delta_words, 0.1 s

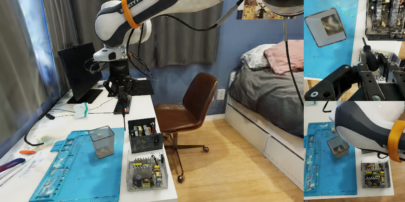R -125 272 635, 0 100 -1, 98 0 21, 20. Camera 535, -1 40 92, 100 2 0

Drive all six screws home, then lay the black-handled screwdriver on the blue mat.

R right 25 down 7 away 16 tipnear 2 cw 2 close 20
